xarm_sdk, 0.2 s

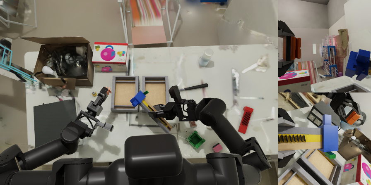R 318 -42 208, 15 84 -53, 69 -47 -55, 50. L 407 194 282, 87 -50 1, 5 6 -100, 44. Camera 36 23 1308, 33 0 -94, -3 -100 -1
right.set_servo_cartesian([317.6, -41.6, 207.9, -133.6, -40.3, 21.6])
right.set_gripper_position(397)
left.set_servo_cartesian([406.6, 193.6, 282.1, -89.3, 4.3, -119.9])
left.set_gripper_position(349)

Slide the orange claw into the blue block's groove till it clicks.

right.set_servo_cartesian([314.2, -40.1, 210.3, -129.8, -37.4, 12.5])
right.set_gripper_position(71)
left.set_servo_cartesian([412.4, 162.0, 279.6, -85.0, -1.8, -122.3])
left.set_gripper_position(0)
